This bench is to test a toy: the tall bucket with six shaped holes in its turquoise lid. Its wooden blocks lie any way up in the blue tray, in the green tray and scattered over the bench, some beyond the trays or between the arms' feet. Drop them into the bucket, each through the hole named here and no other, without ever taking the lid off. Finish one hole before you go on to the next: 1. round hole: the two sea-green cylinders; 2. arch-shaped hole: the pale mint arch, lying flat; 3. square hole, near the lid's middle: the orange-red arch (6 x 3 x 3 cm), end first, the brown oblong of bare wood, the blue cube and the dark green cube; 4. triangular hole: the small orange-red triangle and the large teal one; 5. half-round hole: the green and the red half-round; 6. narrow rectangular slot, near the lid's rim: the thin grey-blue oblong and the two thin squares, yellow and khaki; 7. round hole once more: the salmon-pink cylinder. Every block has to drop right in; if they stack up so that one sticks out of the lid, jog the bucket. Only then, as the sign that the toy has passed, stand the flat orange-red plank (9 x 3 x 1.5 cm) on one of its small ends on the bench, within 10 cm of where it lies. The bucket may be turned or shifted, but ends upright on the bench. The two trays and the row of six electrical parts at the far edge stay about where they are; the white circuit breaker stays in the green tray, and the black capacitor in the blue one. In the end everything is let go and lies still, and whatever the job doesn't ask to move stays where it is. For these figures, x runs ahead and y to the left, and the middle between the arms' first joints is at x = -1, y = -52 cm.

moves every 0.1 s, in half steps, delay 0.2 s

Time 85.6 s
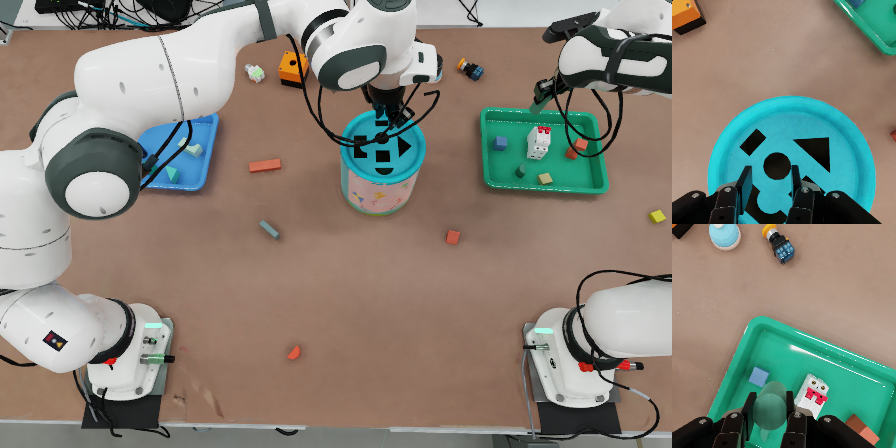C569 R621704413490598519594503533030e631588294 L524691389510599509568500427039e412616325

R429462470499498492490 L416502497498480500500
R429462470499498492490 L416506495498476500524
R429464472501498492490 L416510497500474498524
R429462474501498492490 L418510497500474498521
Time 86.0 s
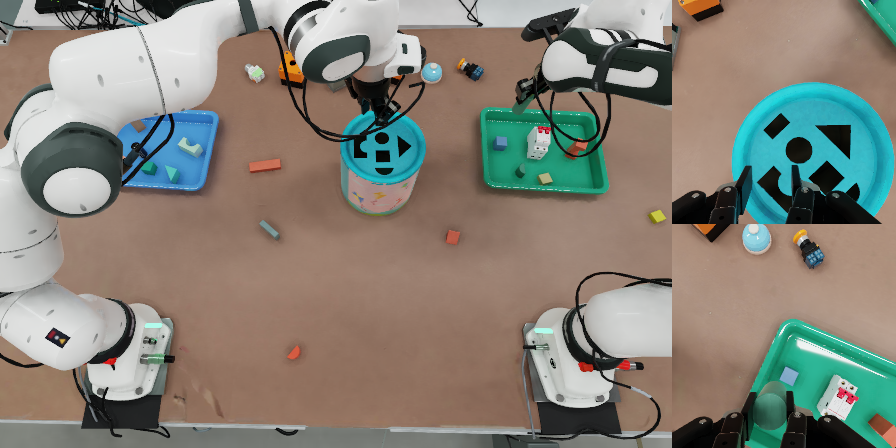C569 R607699409490598518593503536030e629587289 L516690391508599509572500431040e407611324

R429464476501498492490 L418512495500472498509
R428462478501496492490 L418512495500472498500
R428462482501498492490 L420512495500472498500
R427462484503498492490 L420512495500470498500
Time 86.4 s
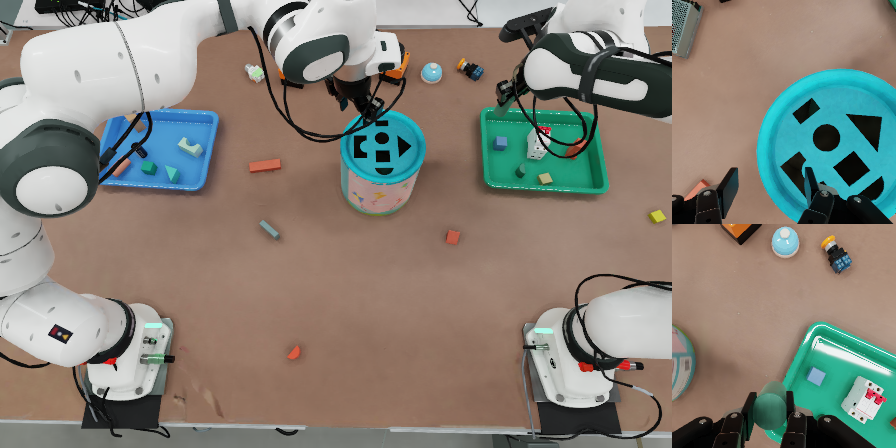C569 R594695405490598517592503538030e628587285 L506691393507599509579500438062e401606322

R425462488503498492490 L420514495500470498500
R425464488503498492490 L420514495500470498500
R423464487501498494490 L420514495500470498500
R423466489501498494490 L420514497503468496500
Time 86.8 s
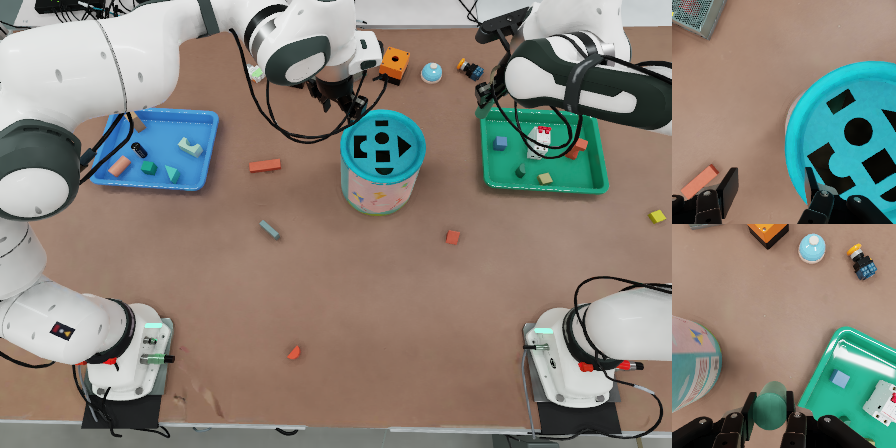C569 R581691400489598517591503541030e626587283 L497693394506599509585500447062e397603319

R422466491503498492490 L422514497503468496500
R422470493503498492490 L420514495503468496500
R418474493503498492490 L420514493500466498500
R418478495503498494490 L420514493500466498500
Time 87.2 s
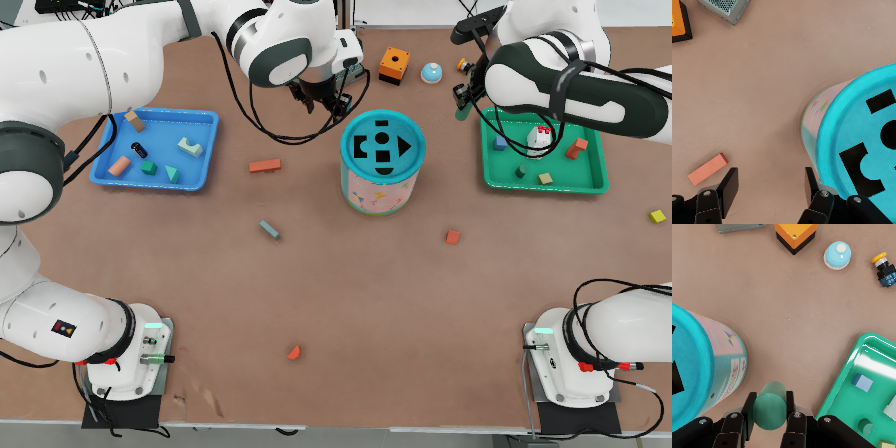C569 R567686396489598517590503544030e625587282 L488695396505599509591500458062e394599317

R415482499503496494490 L422514495502466498500
R413488502503496494490 L422516495503466496500
R410492506501496494490 L422516495503466496500
R406500507501498494490 L420516495503464496500
